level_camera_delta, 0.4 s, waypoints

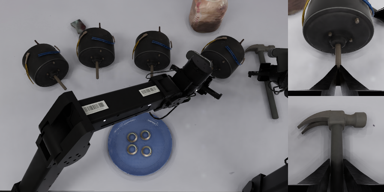R 419 685 430, 1 68 73, 100 1 -2, 20. L 187 636 368, 56 61 56, 74 -7 -67, 8. Camera 701, -1 90 43, 100 1 0

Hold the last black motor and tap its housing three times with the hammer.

R506435501500500500483 L499500500500500500492
